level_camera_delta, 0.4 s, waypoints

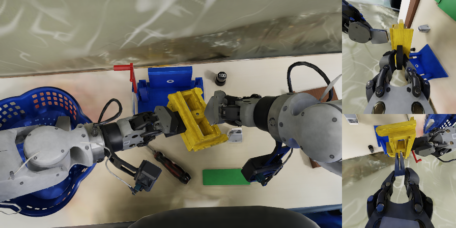R 97 618 196, -50 78 37, -87 -43 -26, 24. L -1 689 180, 90 30 32, -22 94 -27, 15. Camera 908, 0 96 28, 100 0 0

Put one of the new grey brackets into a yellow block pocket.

R494499497502497499476 L500500500500500500485
